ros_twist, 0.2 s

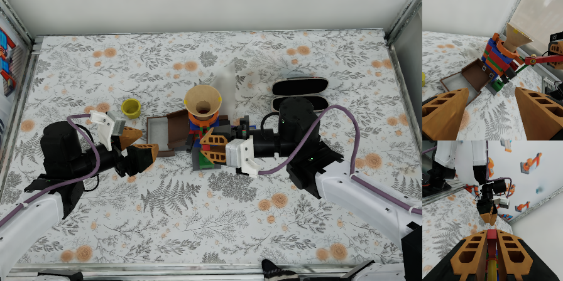R 273 10 235, 2 99 -12, 74 6 67, 12. L 324 151 151, 51 -79 -33, -66 -61 43, 71. Camera 5 -2 845, 42 0 -91, -1 -100 -1

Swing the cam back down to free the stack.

right_twist: {linear: {x: -0.033, y: -0.001, z: -0.033}, angular: {x: 0.04, y: -0.70, z: 0.00}}
right_gripper: {position: 0.000}
left_twist: {linear: {x: 0.000, y: 0.000, z: 0.000}, angular: {x: 0.00, y: 0.00, z: 0.00}}
left_gripper: {position: 0.072}
